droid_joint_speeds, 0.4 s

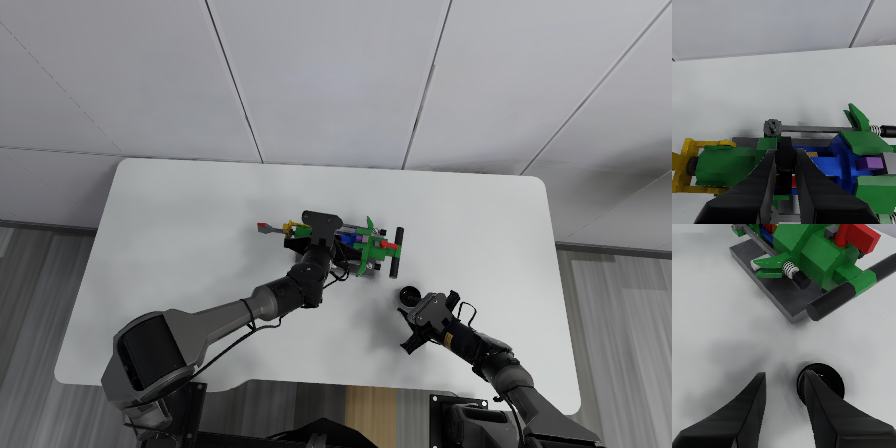R joints -3 76 -10 -78 -35 36, 224 -192 87, 51 54 -67, 73 -68 0, 29. L joints -54 110 -72 59 36 -90, 369 -8 139, 70 -11 -71, -14 -99 2, 16. Camera 58 -45 958, 38 3 -92, 5 -100 -1

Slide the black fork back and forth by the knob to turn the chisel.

[0.00, 0.00, 0.00, 0.00, 0.00, 0.00, 0.70, 0.04, -0.03, 0.04, 0.02, -0.06, 0.01, 1.00]
